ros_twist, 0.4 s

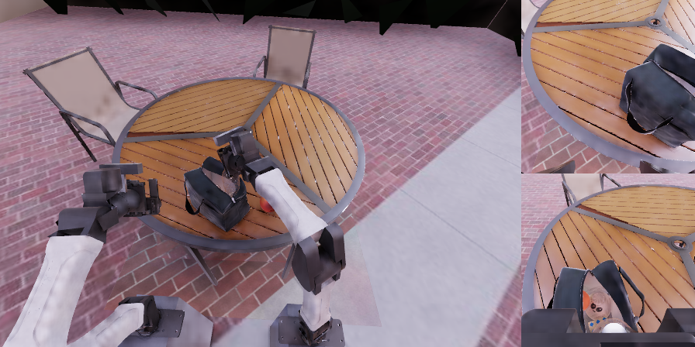R 444 47 311, 65 56 -52, 65 -76 0, 25. L 276 279 307, 76 7 -65, 10 -100 0, 74. Camera -56 -70 883, 65 0 -76, 5 -100 3

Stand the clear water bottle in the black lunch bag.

right_twist: {linear: {x: -0.003, y: -0.001, z: -0.136}, angular: {x: -0.02, y: 0.03, z: 0.02}}
right_gripper: {position: 0.000}
left_twist: {linear: {x: 0.000, y: 0.000, z: 0.000}, angular: {x: 0.00, y: 0.00, z: 0.00}}
left_gripper: {position: 0.074}
